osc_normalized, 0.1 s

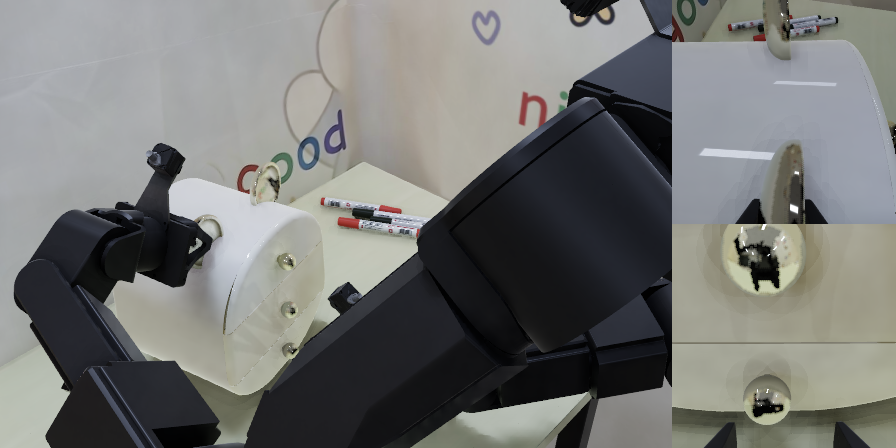R 393 41 47, 91 21 -35, 23 -97 1, 40. L 469 141 240, 18 -85 -50, -98 -21 1, 17. Camera -187 604 814, 56 -59 -57, -73 -69 0

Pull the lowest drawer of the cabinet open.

[0.002, -0.001, 0.000, 0.000, 0.000, 0.000, 0.18, 0.000, 0.000, 0.000, 0.000, 0.000, 0.000, 0.87]
